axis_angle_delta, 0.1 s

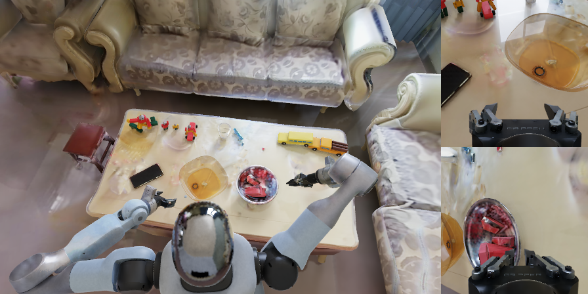R 419 -404 121, 18 58 -79, -22 -76 -61, 17. L 374 197 122, 52 -28 -81, -46 -89 0, 79. Camera -102 -27 1331, 53 -3 -85, -3 -100 1

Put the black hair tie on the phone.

right position: -0.1 0.0 0.0; rotation: -0.52 0.55 0.65 0.3; gripper: 1.8
left position: 2.5 -2.3 0.4; rotation: 0.62 0.47 -0.63 5.3; gripper: 7.7
